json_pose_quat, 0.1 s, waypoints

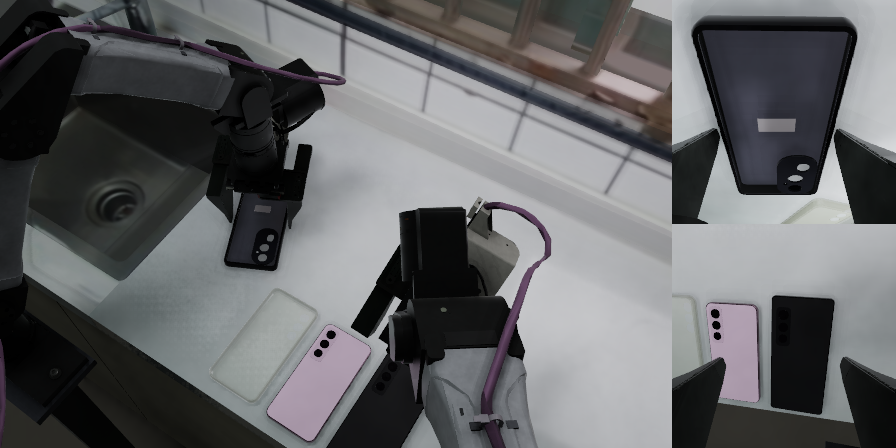R 232 -147 125, 48 18 -86, 3 -98 -19, 86. L 339 158 14, 10 4 -99, 44 -90 1, 86. Camera -59 -235 769, 48 31 -82, 55 -84 0
{"right": {"position": [0.232, -0.147, 0.125], "rotation": [0.095, -0.964, 0.007, -0.249], "gripper": 0.086}, "left": {"position": [0.339, 0.158, 0.014], "rotation": [0.009, -0.973, -0.226, -0.051], "gripper": 0.086}}

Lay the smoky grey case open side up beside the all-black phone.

{"right": {"rotation": [0.095, -0.964, 0.008, -0.249], "gripper": 0.087}, "left": {"position": [0.341, 0.159, 0.013], "rotation": [0.007, -0.974, -0.222, -0.054], "gripper": 0.046}}
